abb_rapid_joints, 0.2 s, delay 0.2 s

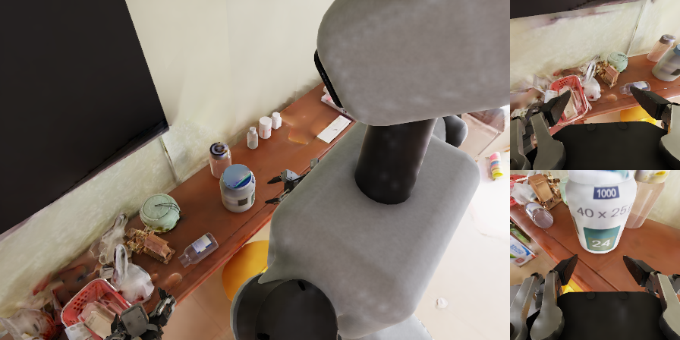R joints -49 18 -53 108 47 19 18, 323 -182 64, 67 47 -58, 58 -82 0, 84. L joints 119 -73 -71 -134 -24 27 34, 293 343 249, 78 -19 -59, -24 -97 0, 100. Camera -14 269 995, 39 -44 -81, -75 -66 0
T_ROB_R: MoveAbsJ [-48.8,17.5,-52.8,107.9,47.0,19.0,18.2], vmax, fine, tool0;
T_ROB_R: g_MoveTo 84.3;
T_ROB_L: MoveAbsJ [119.5,-73.3,-71.3,-133.9,-24.4,26.9,33.9], vmax, fine, tool0;
T_ROB_L: g_MoveTo 100.4;

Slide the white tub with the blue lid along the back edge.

T_ROB_R: MoveAbsJ [-47.5,21.5,-52.5,104.7,47.6,17.4,17.6], vmax, fine, tool0;
T_ROB_R: g_MoveTo 83.6;
